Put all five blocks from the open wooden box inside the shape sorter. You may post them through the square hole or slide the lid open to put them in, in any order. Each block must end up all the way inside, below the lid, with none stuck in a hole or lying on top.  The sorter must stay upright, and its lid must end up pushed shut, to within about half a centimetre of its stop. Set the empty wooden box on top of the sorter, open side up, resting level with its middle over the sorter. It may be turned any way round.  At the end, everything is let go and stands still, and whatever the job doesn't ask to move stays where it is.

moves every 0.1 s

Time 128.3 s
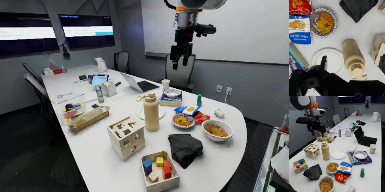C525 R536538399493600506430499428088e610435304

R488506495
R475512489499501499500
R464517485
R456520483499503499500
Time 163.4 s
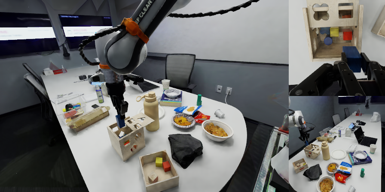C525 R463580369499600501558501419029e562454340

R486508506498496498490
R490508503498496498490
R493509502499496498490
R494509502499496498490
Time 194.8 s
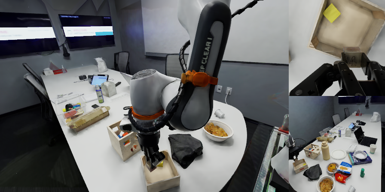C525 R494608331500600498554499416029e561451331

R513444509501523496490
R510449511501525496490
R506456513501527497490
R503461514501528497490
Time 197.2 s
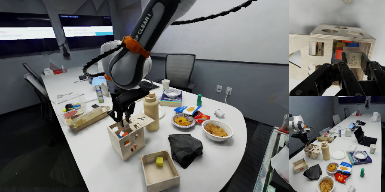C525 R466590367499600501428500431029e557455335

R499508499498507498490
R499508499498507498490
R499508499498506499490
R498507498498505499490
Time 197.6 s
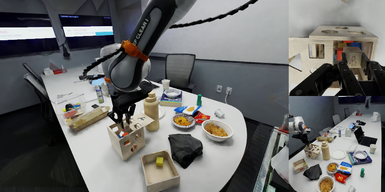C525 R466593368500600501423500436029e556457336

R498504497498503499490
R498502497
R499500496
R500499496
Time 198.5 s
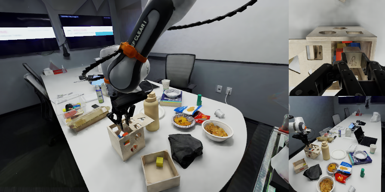C525 R465593368499600500421500438029e555457336

R502500499
hold
hold
hold
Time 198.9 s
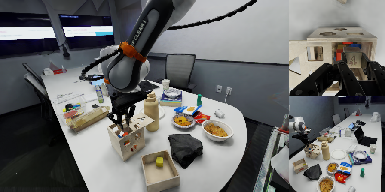C525 R465593368500600500421500438029e555457336

hold
hold
R500510500
R499521501
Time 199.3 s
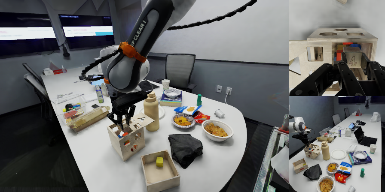C525 R466594367501600499422500438029e554458336

R499533501
R497542503
R495542504
R494539504
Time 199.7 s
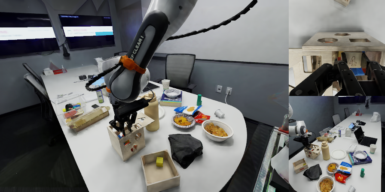C525 R467604367502600498421500438029e550463338

R494530504502500502490
R494522504503500503490
R494513504503500503490
R494506504503500503490
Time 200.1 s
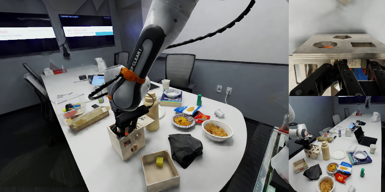C525 R466611367502600497421500438029e547467340

R495502505503500502490
R495500505503500502490
R496500505503500502490
R497500504503500502490
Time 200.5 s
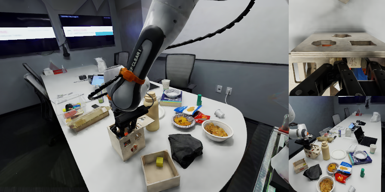C525 R465611367502600498421500438029e547467340

R498501503502500502514
R499501502502500501508
R501501501501501501508
hold
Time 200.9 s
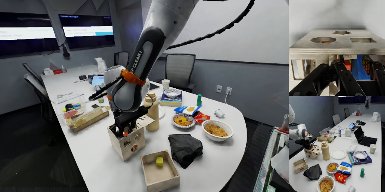C525 R464611368500600500422500438037e546468340

R502500499
R503500499
R503499499
R502499499
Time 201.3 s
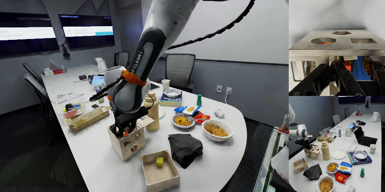C525 R465612368500600500421500439037e547467340

R501498499
R501498499
R507497497499500498500
R513496494499500497500
R514484494499500497500
R514472494499500497500
R513453494499502497510
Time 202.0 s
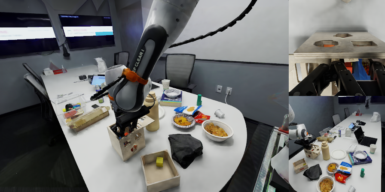C525 R466609368501600500421500439039e548465339

R512439494499503497510
R523443486498509497508
R534453478498514498500
R541467474497516498500
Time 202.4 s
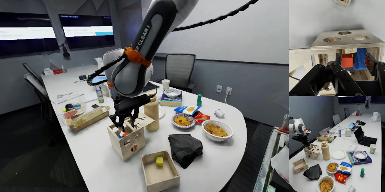C525 R470596366501600501416502445048e555456334

R548479470497518498500
R549486468497518499500
R549489467498519500500
R535491475498514501500
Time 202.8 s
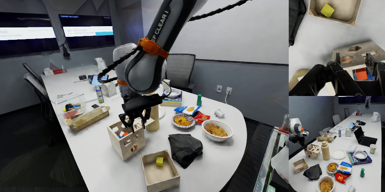C525 R483593359503600500408503460048e563449329

R535493476499514501500
R535495477499515501500
R539497475499517501500
R539507474499519502500
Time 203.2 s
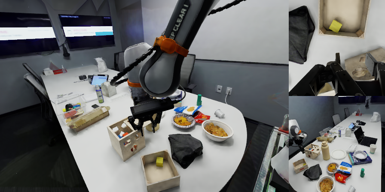C525 R494594353503600500404503474048e568445326

R537514475500521502500
R531517479500519502500
R521526484500518502500
R512531490500516502500
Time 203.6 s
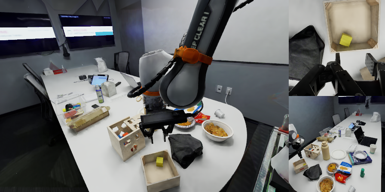C525 R503600347501600500400501492048e569445324

R505535495500514501500
R501536498500511500500
R497534500500508500500
R494529502500506500500
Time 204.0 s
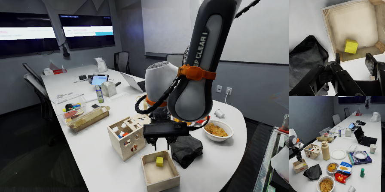C525 R506609345501600499400501503048e563448326

R492524504500505500500
R490520505500504500500
R489517506
R489515505
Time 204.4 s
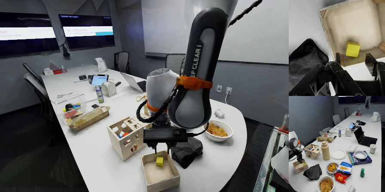C525 R506613345500600499400500507048e558451327

R489515505501502500500
R490515504
R491514504500502500500
R491511504
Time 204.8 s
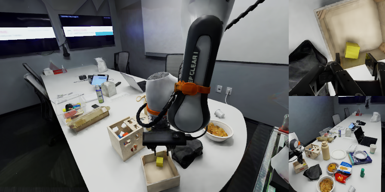C525 R505616345500600500400500508048e556453327

R492508505
R492506505
R492505504
R493504504
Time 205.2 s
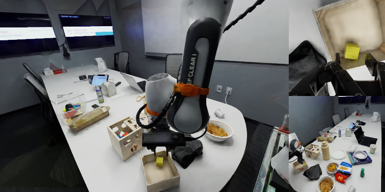C525 R505617345500600500400500508048e555454328

R493504504
R494504504
R496504503
R498503502
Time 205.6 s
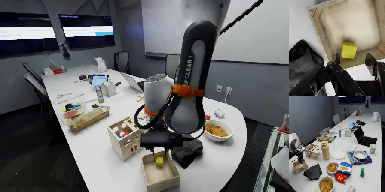C525 R503618346500600500400500509048e554455328

hold
hold
R501498499
R502498499
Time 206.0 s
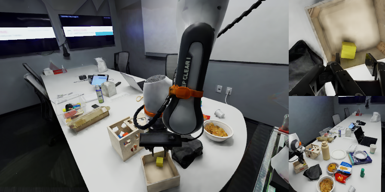C525 R503619346500600500400500510048e553456329

R502498499
R502498499
R502498499
R502498499
R502498499
R501507499
R501517499
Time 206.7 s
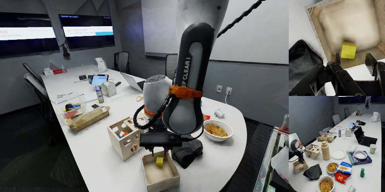C525 R503619346500600499400500509048e553456329

R501525499
R499532499
R496531501
R494527502
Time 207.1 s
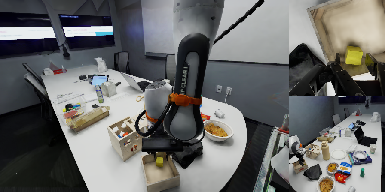C525 R505625345502600498400502509048e549460330

R493522502
R493518503
R493514503
R493511503
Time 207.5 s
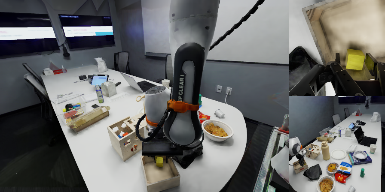C525 R504628345502600498400502509048e547463331

R494509503
R494507503
R494506503
R495506503
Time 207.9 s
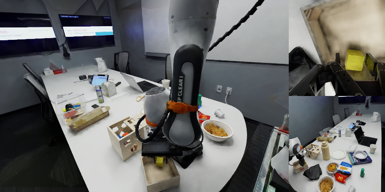C525 R504629346502600498400502509048e546463331

R495506502502500502460
R496505502502500502460
R497504501501500501460
R498502500501500500466
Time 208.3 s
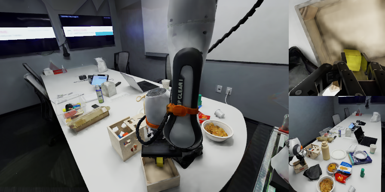C525 R503630346500600500400500509030e545464331

R499502500500500500471
R500502500500500500471
R500502500500501500471
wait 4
R506500498499500498490
R512499495499500497490
R513488495499500497490
R514476494499500497490
R514457494499500497490
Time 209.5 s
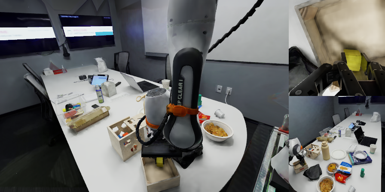C525 R503630346500600500400500509030e545464330

R514439495499500497490
R511421496499497497490
R509410496499493498490
R511427495499493498490
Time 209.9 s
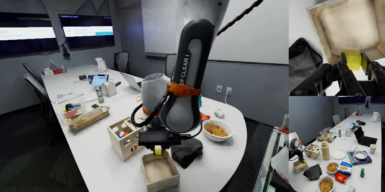C525 R502614347501600500400501507030e555454327

R507428499498489498490
R503429505498485498490
R490432516498481498490
R477433525499478498490
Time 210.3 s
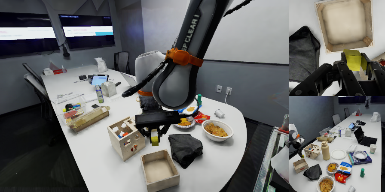C525 R499600348501600499400501495030e567445323

R470447529499479499490
R468462529499481498490
R469474527498483498490
R480485518498488497490
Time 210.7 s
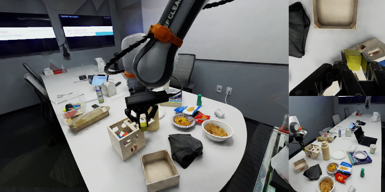C525 R487586358500600501403500476030e569444324

R478492519498489497490
R475495521498489497490
R469495525498487497490
R476495520498490497490
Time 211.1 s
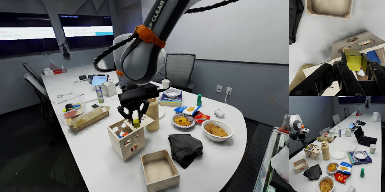C525 R480586363500600500406500467030e565447327

R474496522498490497490
R472496523498489498490
R468495527498487498490
R476495521499490498490
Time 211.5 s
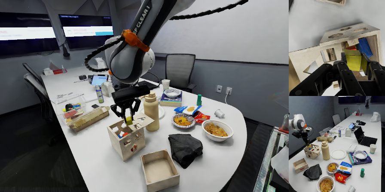C525 R470587371500600500410500457030e558453331

R474497522499489498490
R474499522499488498490
R474499522499488498490
R476499522499489498490
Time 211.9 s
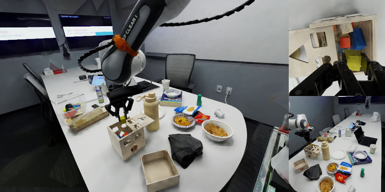C525 R461589376499600500414499449030e553459335

R485497517499492497490
R490499514500493497490
R493500511500493498490
R495500509500493498490
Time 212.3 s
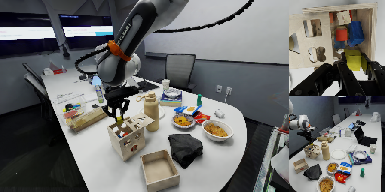C525 R457591379499600499416499445030e549463337

R497499509500494498490
R497498509501494498490
R498497509501495498490
R498496509501495498490
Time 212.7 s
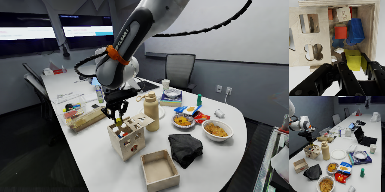C525 R454595381499600499419498442030e547466339

R498496509501495499490
R499494509501495499490
R501492508501496498490
R502490507501497498490
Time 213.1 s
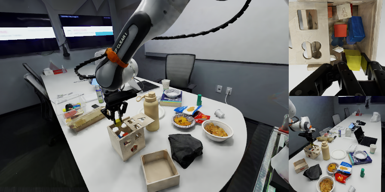C525 R453596382499600499420498440030e546468340

R503489506501497498490
R504488505501497498490
R504488505501497498490
R505489504
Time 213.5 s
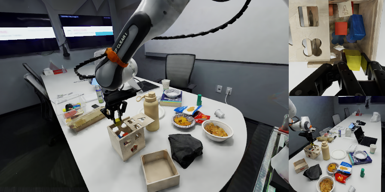C525 R453596383499600499421499439030e546468340

R505490502
R505492500
R504495498
R503497497
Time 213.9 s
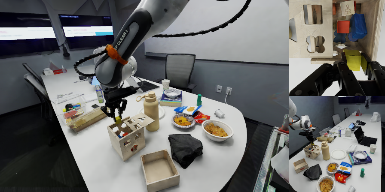C525 R453593384500600500421500438030e547468341

R503499497
R503501498
R503501498
R502501499
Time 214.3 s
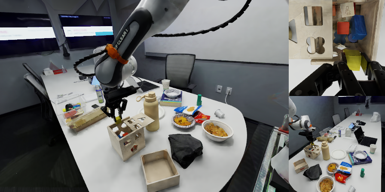C525 R454593383501600499421500438030e547467340

hold
hold
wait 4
R499511500
R500521499
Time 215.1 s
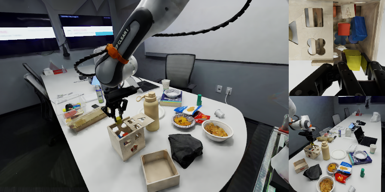C525 R455594383501600499422500438030e547467340

R499534499
R497544501
R494546502
R493543504
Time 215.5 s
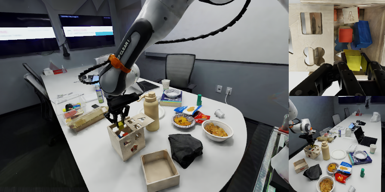C525 R456603381501600499422500438030e545470342

R492535505
R490527506
R489518506
R488512506
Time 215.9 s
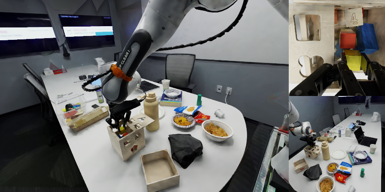C525 R457609381501600498422500438030e543474343

R489508506
R489507506
R490507506
R491508506
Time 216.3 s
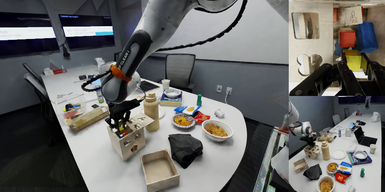C525 R456609382501600499422500438030e543475343

R492508505501500501514
R494507504501500501508
R496504502501500500508
R498501501
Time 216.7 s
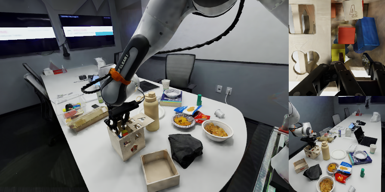C525 R454612383500600500422500438037e542477343

hold
R501497499
R502498499
R503498499
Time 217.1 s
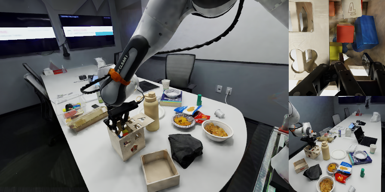C525 R453612383500600500422500438037e541477343

R503498499
R503498499
R509497496499500498500
R514495493498500497500
R515483492498500497500
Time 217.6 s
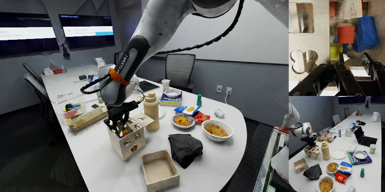C525 R454612383501600500422501438037e541477343

R515470492498500497500
R517452492500500499463
R519439492501500502463
R533448491505500505467
